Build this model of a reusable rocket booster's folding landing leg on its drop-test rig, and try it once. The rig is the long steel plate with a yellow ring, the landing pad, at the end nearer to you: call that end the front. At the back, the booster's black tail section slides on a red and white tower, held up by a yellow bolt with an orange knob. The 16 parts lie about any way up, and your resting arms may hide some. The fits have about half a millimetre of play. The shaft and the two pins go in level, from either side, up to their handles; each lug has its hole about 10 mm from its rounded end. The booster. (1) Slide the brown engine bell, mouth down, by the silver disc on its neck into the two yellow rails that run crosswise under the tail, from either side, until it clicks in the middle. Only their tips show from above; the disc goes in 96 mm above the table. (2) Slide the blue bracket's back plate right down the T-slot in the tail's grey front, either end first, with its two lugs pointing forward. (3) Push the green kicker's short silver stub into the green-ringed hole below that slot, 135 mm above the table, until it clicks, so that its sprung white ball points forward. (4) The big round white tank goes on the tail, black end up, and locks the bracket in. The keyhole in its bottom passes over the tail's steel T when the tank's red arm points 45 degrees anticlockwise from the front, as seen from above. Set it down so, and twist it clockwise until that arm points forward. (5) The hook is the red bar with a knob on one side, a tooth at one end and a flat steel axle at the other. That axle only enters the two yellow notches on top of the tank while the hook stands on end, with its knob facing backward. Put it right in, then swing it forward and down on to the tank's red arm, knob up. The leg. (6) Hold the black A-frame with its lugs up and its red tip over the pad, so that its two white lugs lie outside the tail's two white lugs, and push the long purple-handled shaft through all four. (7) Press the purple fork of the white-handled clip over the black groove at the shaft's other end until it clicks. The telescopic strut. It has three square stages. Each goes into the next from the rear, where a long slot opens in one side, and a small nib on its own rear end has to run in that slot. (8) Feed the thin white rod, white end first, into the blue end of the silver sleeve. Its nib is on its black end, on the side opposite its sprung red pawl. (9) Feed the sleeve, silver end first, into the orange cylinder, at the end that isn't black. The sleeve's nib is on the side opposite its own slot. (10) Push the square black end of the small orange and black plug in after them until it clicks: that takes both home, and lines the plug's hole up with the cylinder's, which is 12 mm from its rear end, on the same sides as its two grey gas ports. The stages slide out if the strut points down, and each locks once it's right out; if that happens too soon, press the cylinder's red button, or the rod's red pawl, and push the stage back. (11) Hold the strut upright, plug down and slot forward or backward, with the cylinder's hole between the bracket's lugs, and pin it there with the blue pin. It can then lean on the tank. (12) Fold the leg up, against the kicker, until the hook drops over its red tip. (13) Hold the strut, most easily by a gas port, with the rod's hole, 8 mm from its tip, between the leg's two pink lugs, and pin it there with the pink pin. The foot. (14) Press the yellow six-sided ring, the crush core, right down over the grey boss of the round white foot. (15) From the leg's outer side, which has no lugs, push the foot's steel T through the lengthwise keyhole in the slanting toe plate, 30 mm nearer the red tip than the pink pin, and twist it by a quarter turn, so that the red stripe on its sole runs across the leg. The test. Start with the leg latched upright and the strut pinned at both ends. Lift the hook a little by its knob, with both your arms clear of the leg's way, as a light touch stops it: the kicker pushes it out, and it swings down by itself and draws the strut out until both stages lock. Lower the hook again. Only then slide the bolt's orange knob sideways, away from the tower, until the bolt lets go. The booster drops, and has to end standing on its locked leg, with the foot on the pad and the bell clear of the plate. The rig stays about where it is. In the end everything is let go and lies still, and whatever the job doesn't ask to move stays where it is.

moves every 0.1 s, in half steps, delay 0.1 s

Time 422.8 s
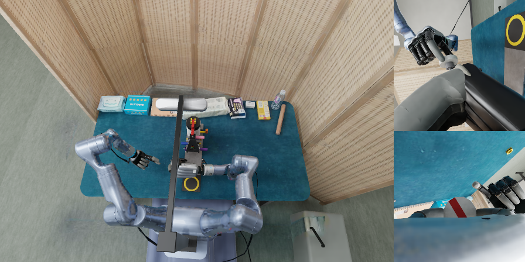C562 R469775345433556550426456450041e548727331 L445780349599512488490598514057e411675328

L437524501520500531500
L437524501520502531500
L437524501519502529500
L459516499511502518500
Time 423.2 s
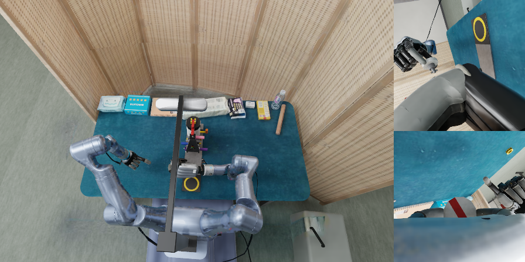C562 R469775345433556550426456450041e548727331 L430786350592537492467589530057e412669324

L457518499509502519500
L445524501512504524500
L452518502510504521500
L456518502510504521493
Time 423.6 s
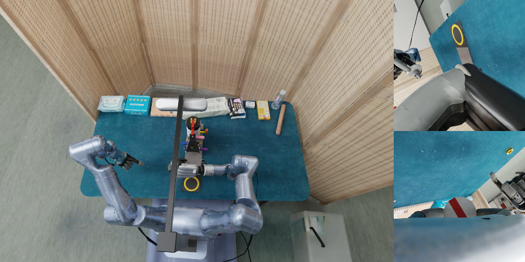C562 R469775345433556550426456450041e548727331 L420790350586550493455582536057e412668324

L445526501513506526493
L451522500510504523500
L451522498508504521500
L441526500508506525500
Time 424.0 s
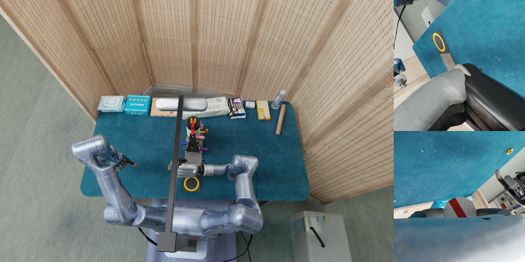C562 R469775345433556550426456450041e548727331 L409795350576564494444570544052e413670326

L447524499508504521500
L447524499508504521500
L439528501508506525500
L447522499506506523500
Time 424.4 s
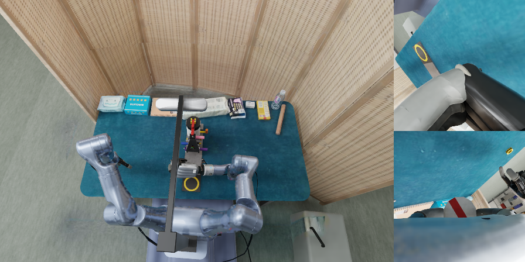C562 R469775345433556550426456450041e548727331 L399799350566575496436559549052e414674329

L447522499506506523500
L439526501507506527500
L445524500506506523500
L445522501506508523500
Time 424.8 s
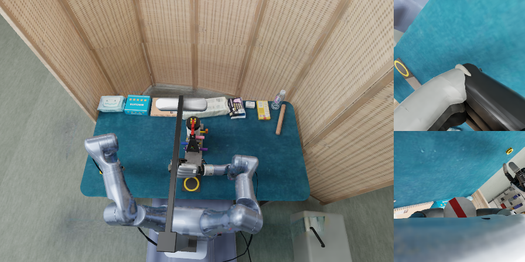C562 R469775345433556550426456450041e548727331 L388805350552585496429545554052e416683334

L438526503507508527500
L445522501504506522500
L446520503504506524500
L436524505507508527500
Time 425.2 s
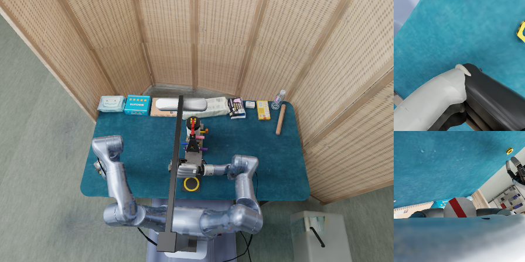C562 R469775345433556550426456450041e548727331 L377810350537593497426531559052e417694337

L450522503504508522500
L450518505504506522500
L450518507506508523500
L454518504504506522500
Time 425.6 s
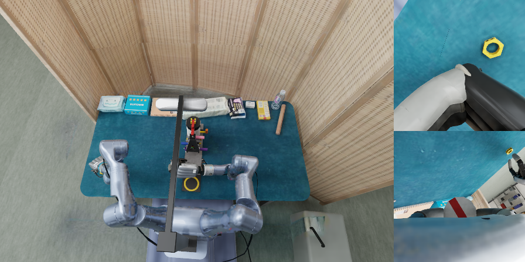C562 R469775345433556550426456450041e548727331 L366815350521598498425517564052e418706339

L470508505502504514500
L479506508504504511500
L476508502502504512500
L478510502502504510500
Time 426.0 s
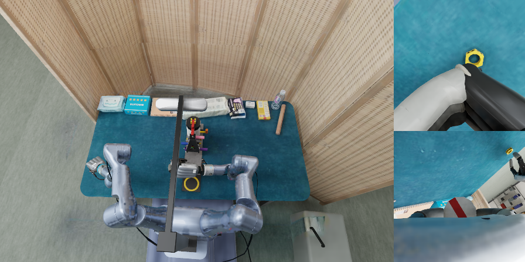C562 R469775345433556550426456450041e548727331 L360817350510600499425508566052e419715338

L480504503504502510500
L484504503501502508500
L486504502501502506500
L486502502501502508500
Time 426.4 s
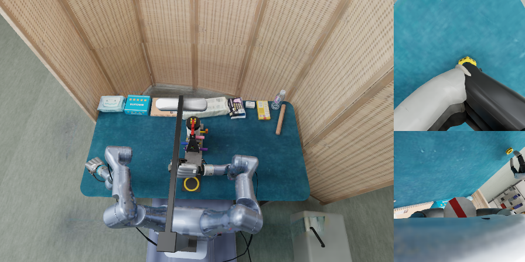C562 R469775345433556550426456450041e548727331 L356819350504600499426503568052e419720337

L486504500501502508500
L489504504
L492500503
L496498503
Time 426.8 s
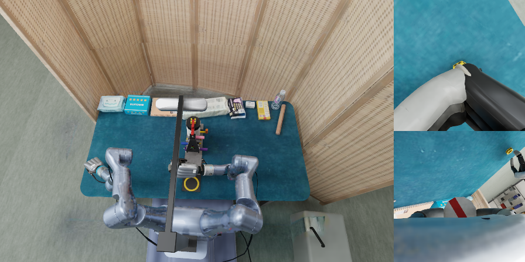C562 R469775345433556550426456450041e548727331 L354820350500600500427500568052e418722336

hold
hold
L498512500500500502500
L498524500501502504500
L502526502
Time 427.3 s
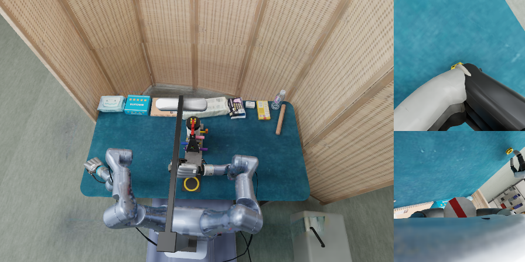C562 R469775345433556550426456450041e548727331 L353822350499600500427499569052e418724336

L503520504
L501516504
L500512502
L502512502
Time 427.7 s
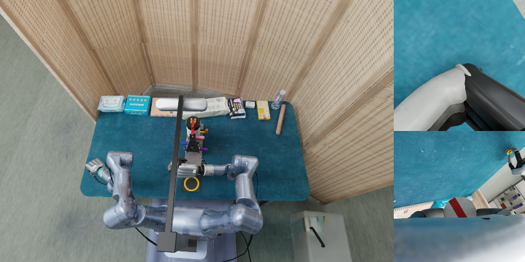C562 R469775345433556550426456450041e548727331 L353825350498600500428499569052e418728334

L502514500
L502514500
L500510500
L502508500
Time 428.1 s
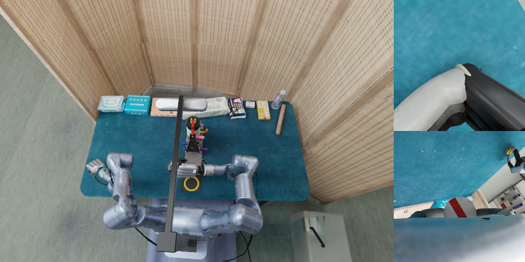C562 R469775345433556550426456450041e548727331 L353828351498600500428499569052e417730334

L502506500500500500460
L502502500500500500460
L502502500500498500476
L502500500500498500476
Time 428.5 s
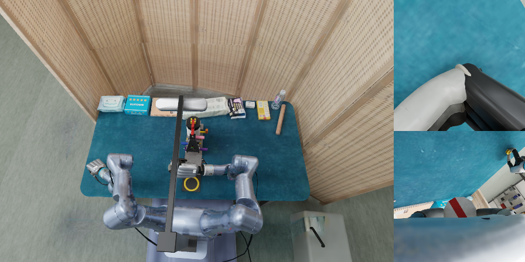C562 R469775345433556550426456450041e548727331 L353828350498600500428498569029e417731333

L504502501500500500476
L503500504
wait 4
R486490492511504496490 L502472500
R475480484523510490490 L502444498500502498490
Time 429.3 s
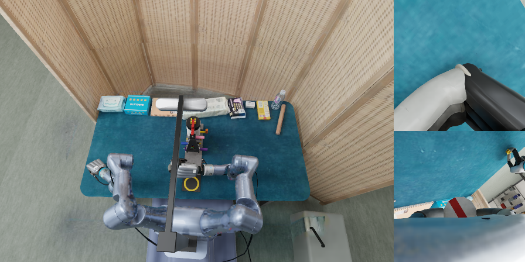C562 R468774345434555552425457450041e548726331 L353827350498600500428499569029e417729334

R470476477520508486490 L510432490492506491490
R472478477518506485490 L522434478483508485490
R476482480514506487490 L520444476483506487490
R472480477512504488490 L526448477485506486490
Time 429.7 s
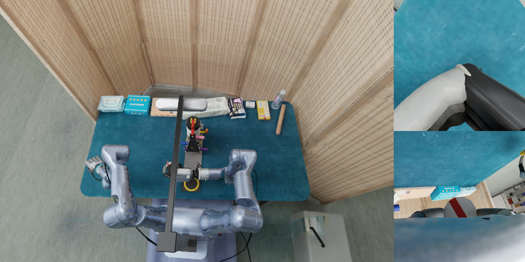C562 R463770341442551564419472449041e544716334 L358815350506600494432509573029e416713337

R467476475516504485490 L537446479485508482490
R467474475516504485490 L533446482485506484490
R466474478514504485490 L535448482485506484490
R462470478514504485490 L542448486485508482490
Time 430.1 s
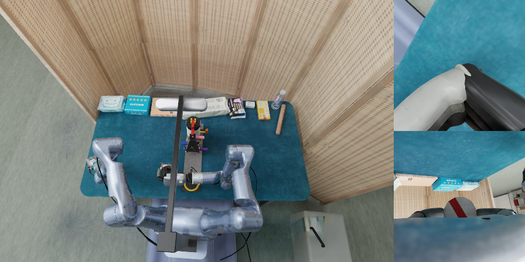C562 R457765337450548572415487449041e538707335 L366805347518597483439525575029e415695337

R462472478514502485490e441446488 L539450489485506484490
R462474482514502485490e432442482 L541452489485506484490
R463472486518502485490 L545450490485508482490
R463472486516502485490 L541452493487506484490
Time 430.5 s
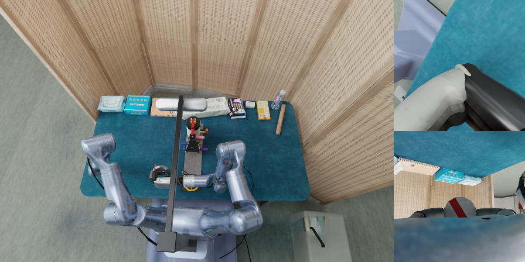C562 R449759333456544578413502451041e528696332 L376795346529591471448540576029e414677330

R464476490516502485490 L544454494485506484490
R465476496518502485490e433440453 L550452497485510482490
R469480497516502485490e429442445 L545454502487508482490
R473482509514500489490 L547456504487508482490
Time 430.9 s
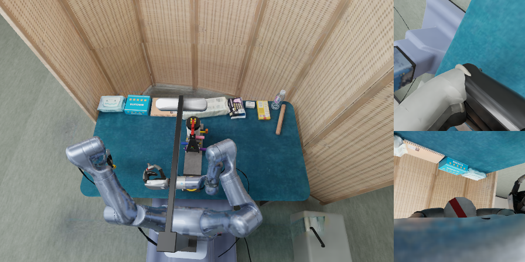C562 R442754332462539584413517453041e517685325 L385785345537583459459554573029e412663319

R476488523512500490490 L551454503486508480490
R478490526511502492490e469468463 L545458504487508482490
R488494512505500495490e468482467 L545458504487508482490
R496496503 L552454507484508480490
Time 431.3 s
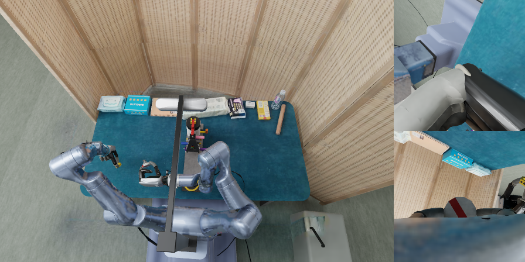C562 R437751335465535587415526455041e510677318 L396775345545572447473568569029e405658309

L544460508487508484490
L543460511487508482490
Re481502487 L548456508484508480490
Re479502485 L540462509489508484490
